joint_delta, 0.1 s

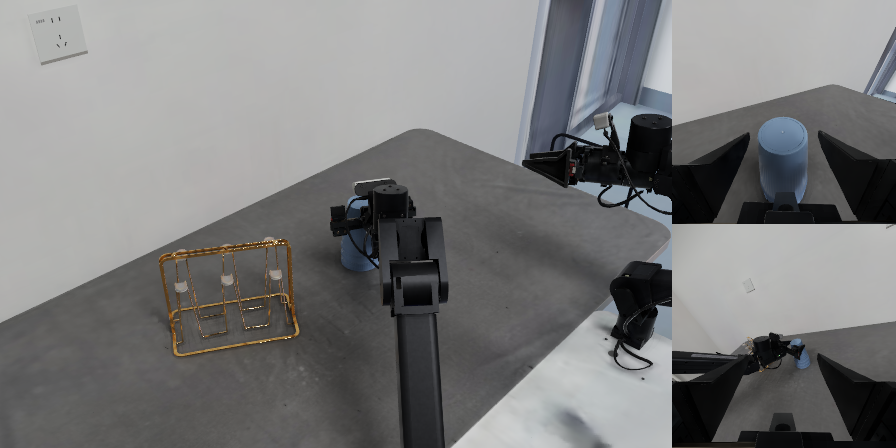R joints 3 18 37 -22 -21 18, 218 -232 315, 92 39 -10, 34 -88 -34, 90. L joints -43 134 96 25 -14 -2, 516 -122 136, 85 -47 -25, -49 -87 0, 90. Camera -265 710 859, 60 -58 -56, -70 -71 -1

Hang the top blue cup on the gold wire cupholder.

L503518518499506500500
